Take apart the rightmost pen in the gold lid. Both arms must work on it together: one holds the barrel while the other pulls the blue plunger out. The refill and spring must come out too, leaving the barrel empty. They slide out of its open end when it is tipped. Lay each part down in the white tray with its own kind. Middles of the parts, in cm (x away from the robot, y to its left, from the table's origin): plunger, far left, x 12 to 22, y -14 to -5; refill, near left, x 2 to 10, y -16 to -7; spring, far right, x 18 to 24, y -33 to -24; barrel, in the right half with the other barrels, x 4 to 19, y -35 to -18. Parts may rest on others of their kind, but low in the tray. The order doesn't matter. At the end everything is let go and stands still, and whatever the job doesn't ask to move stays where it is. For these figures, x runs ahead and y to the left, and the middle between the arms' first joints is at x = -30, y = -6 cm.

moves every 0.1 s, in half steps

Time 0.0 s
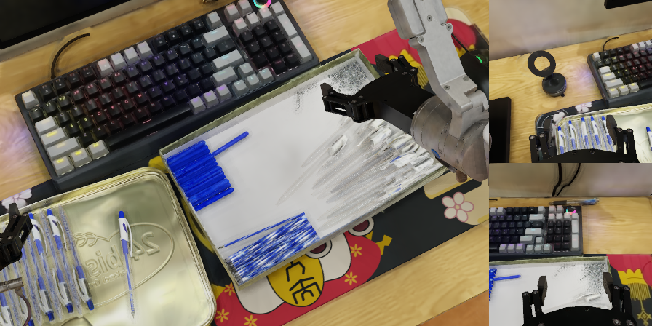C565 R528678361457557570586502551071e600669255 L424677317476557579596502528071e452669193

L526512494498504499460
L555526488494506498460
L552524490494506498460
L554524490497506497477
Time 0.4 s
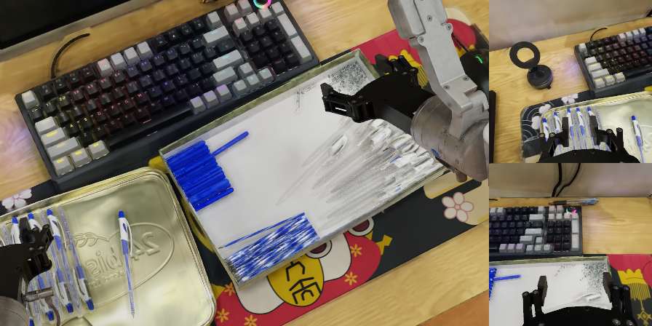C565 R528678361457557570586502551071e600669255 L433681315479559578597502524023e454670191

L559528488494508498489e500494478
L569532486493508497500e499494478
L541518489496506498500
L545522491497506497500
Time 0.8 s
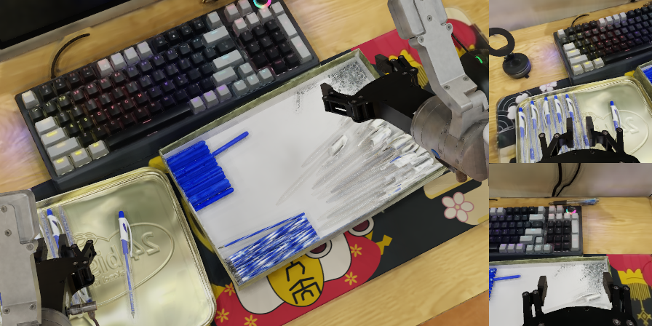C565 R528678361457557570586502551071e600669255 L443686313484562577598501520016e455669187

L554528490496506498500
L561530489496506498500
L545520491496506498500
L534520492e491494490
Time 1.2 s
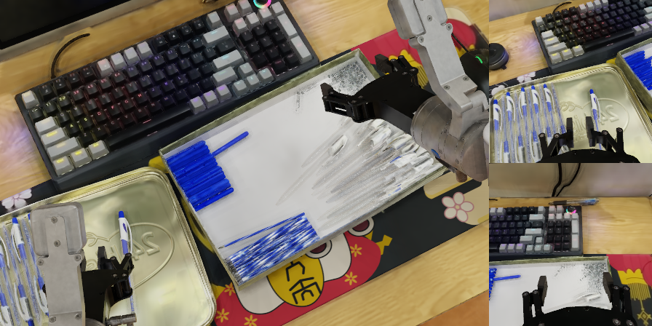C565 R528678361457557570586502551071e600669255 L453691311487564576599500516016e457669185

L526520494e489494489
L523524492
L518520494
L512516497
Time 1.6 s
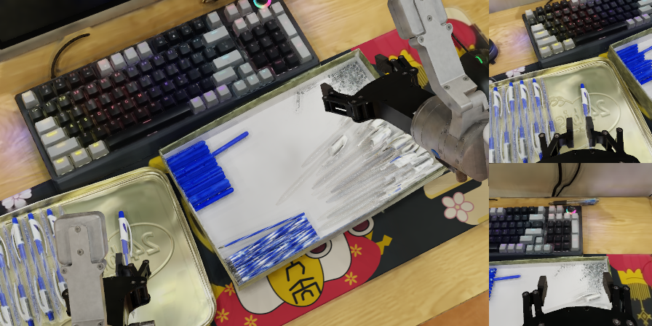C565 R528678361457557570586502551071e600669255 L457695310488564576599500516016e457668184

L512514497
L512512497
L512512497
L512512498e490496498
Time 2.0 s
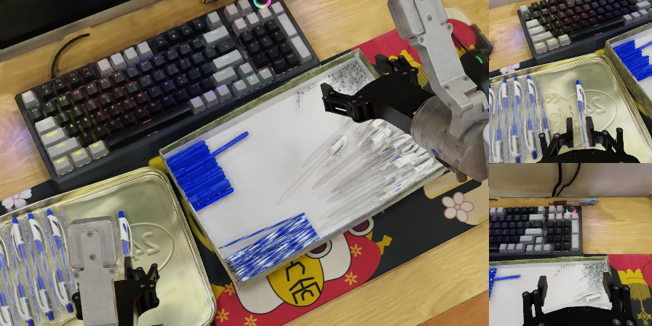C565 R528678361457557570586502551071e600669255 L459697310488564576599500516016e457668183

L508510497e487496499
L503504499
hold
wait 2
L502506501500496500500
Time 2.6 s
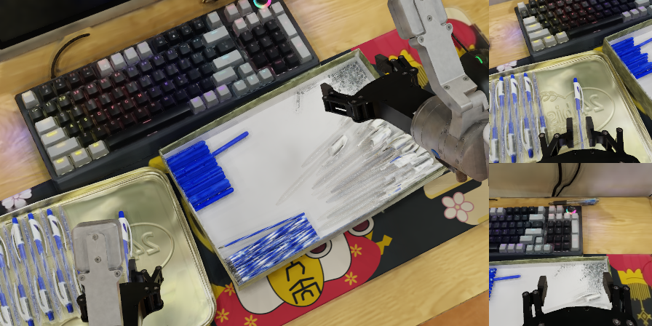C565 R528678361457557570586502551071e600669255 L460698310487564575599500516016e456667183

L504510502500492500500
L506514500
L504516500
L501512498
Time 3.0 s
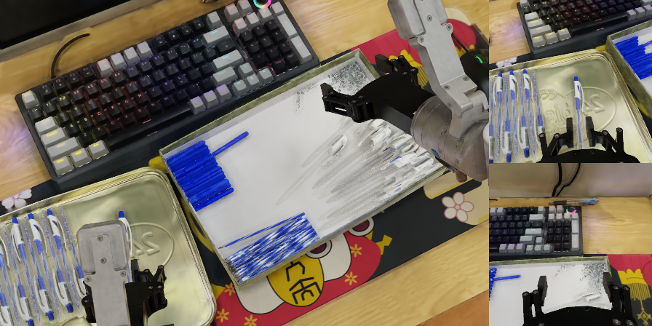C565 R528678361457557570586502551071e600669255 L460700310485564575598500519016e458668183

L501512498
L501516498
L501514498
L501514498
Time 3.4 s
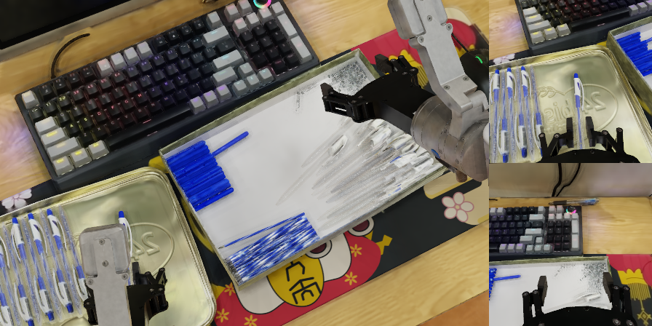C565 R528678361457557570586502551071e600669255 L460703310485564575598500519016e458668183

L501514498
L501514498
L501514498
L501516498
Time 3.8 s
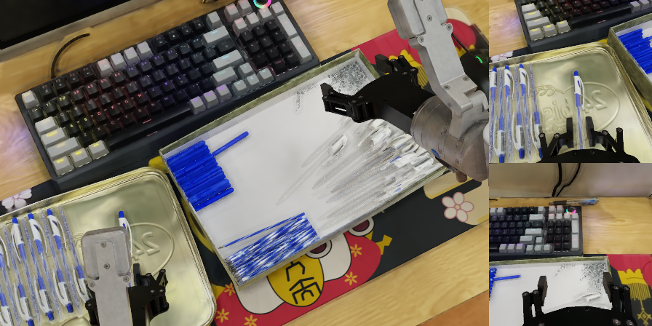C565 R528678361457557570586502551071e600669255 L460705310485564576598500520016e458668182

L501516498
L500500500500500500500
L500500500
hold
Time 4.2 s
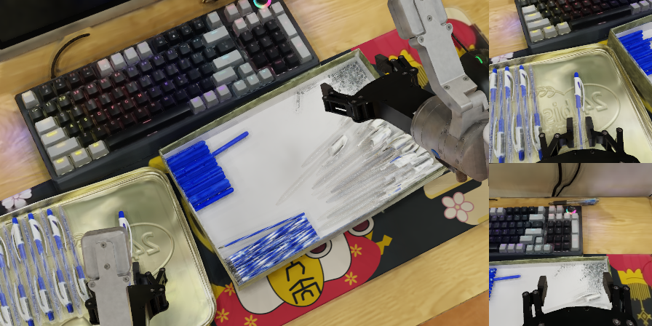C565 R528678361457557570586502551071e600669255 L460705310485563576598500520016e458668182

hold
L500502500500500500484
L500502500500500500484
L500500500500500500493
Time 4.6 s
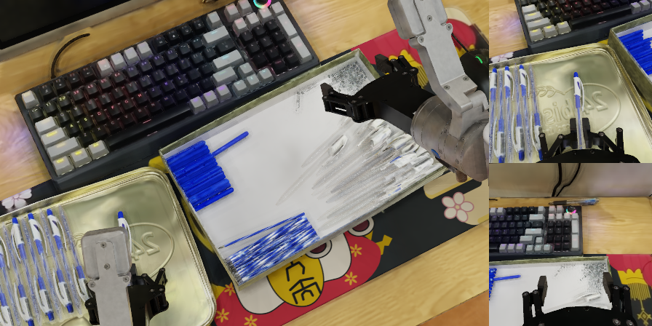C565 R528678361457557570586502551071e600669255 L460705310485563576598500520008e458668182

L500500500500500500493
L500500500500500500493
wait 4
R492500492502490505460 L504470502497510501493
R485498485503480508460 L508442501494520504493
R497506488503486503460 L500442506498514506493
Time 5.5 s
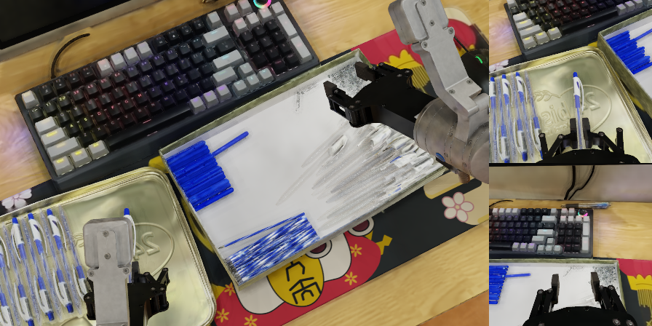C565 R526677359449553567581505558034e606667255 L462699310490566574599502511008e453667185

R491504485503482508473 L503456512496520505493
R478504475503472512485 L513460514491532507493
R482506475506468511494e565460510 L509452519491534511493
R480506474506468511500e559460514 L514456519492534509493
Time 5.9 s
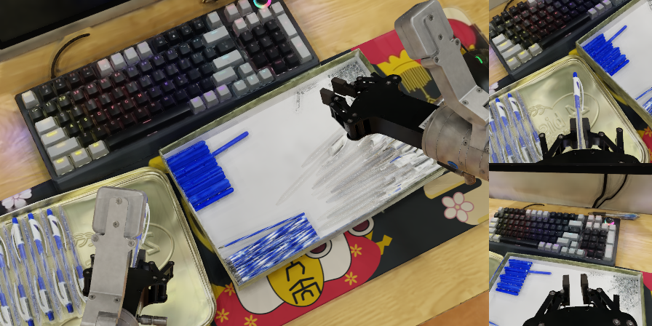C565 R521676355433545558569510572014e615662255 L464693312502571570600506492008e445666192

R483508473504468510500 L516458520492534509493e405458566
R479508472503466512500 L512460518492534509493e379428575
R480506474506468511500 L504460521490536513493
R480504476506468511500 L502460520490536513493
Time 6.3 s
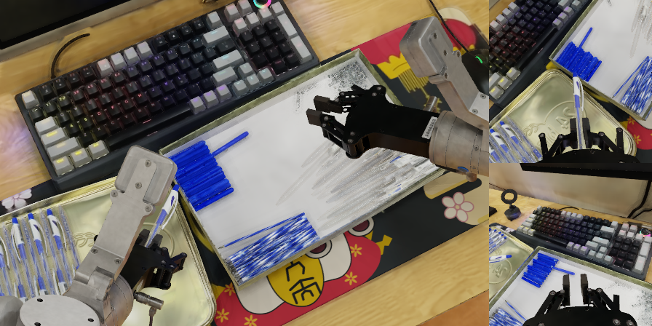C565 R516676349416535541548512587014e622657259 L470686314517577561593507465008e423654207

R478502475507468514500 L507460520493534512493
R477502477507468514500 L507462520491534511493
R477502477505468513500 L509462519489534511493e452402573
R476498479507468514500 L506460522491534511493
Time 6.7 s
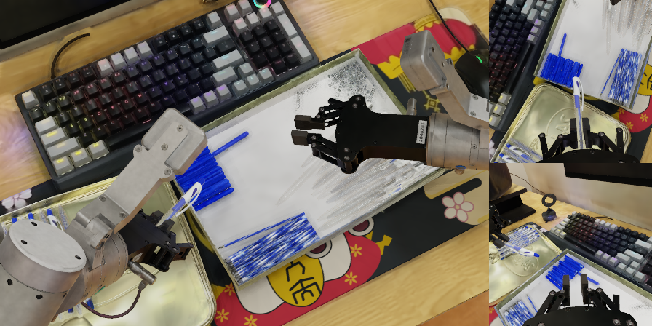C565 R510676342404522517520512597014e621656266 L474678317528584546578508438008e410633224

R475498481507468514500 L509460521491534511493
R474498480507470514500 L510460522492534509493
R474494480506470516500 L512460523492534509493e495396563
R474496480506468516500 L510464522492532509493e505398561
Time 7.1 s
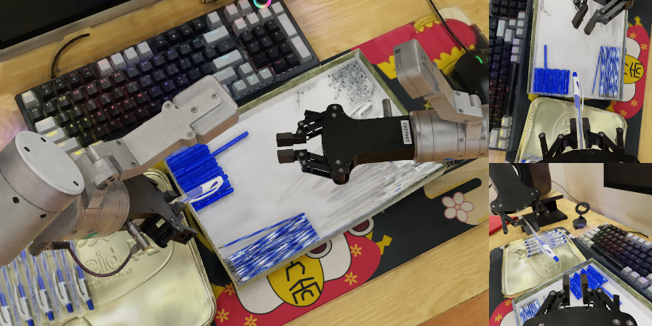C565 R506676337401513497498509600014e616658272 L477672320533589533562506421008e408616236

R482496492505482509500 L502474516497520507493
R483494495503486508500 L502480512497516507493
R485496485503480508500 L508482508493520506493
R483496489503482508500e483494536 L510478513496520505493
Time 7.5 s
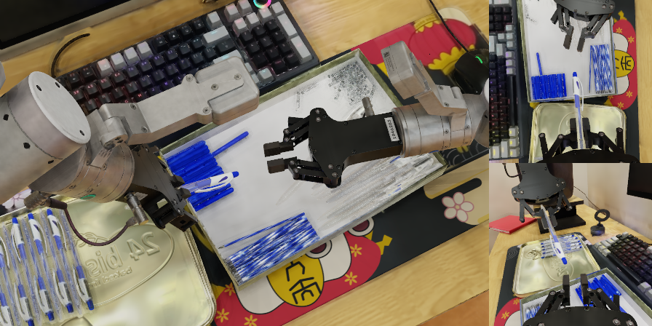C565 R502676334402507482482505598014e610659278 L479668322534591523548504412008e410605243

R487494495503488508500e494488530 L504484510498512504493
R492500494503490503500 L503488508498510504493e512464518
R492500492503490503500 L504488506497512503493e514462519
R491498492502488505500 L503486508496514505493
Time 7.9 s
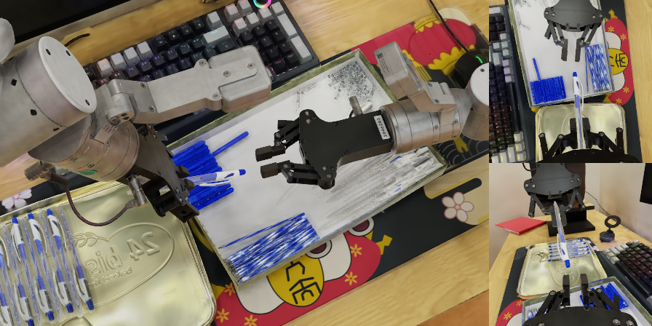C565 R500675332404503473473502596014e608658284 L480665323534593516538502408008e413597248

R489498491501488507500e491486531 L503488508496514505493
R490496493502490505500e497482533 L504490506497510503493
L500494504
R500498504
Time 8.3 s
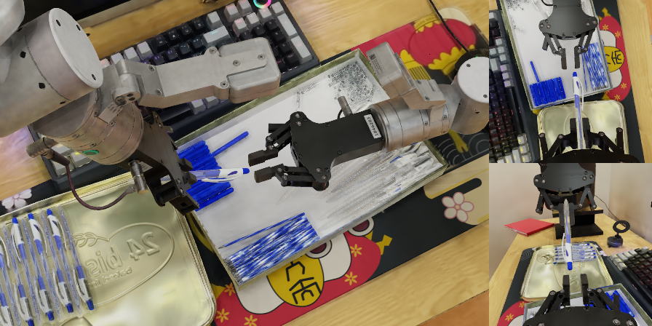C565 R498675330405500468468501595014e606656288 L481663324533593512533501406008e415594251

hold
hold
hold
R497492492
R492484483
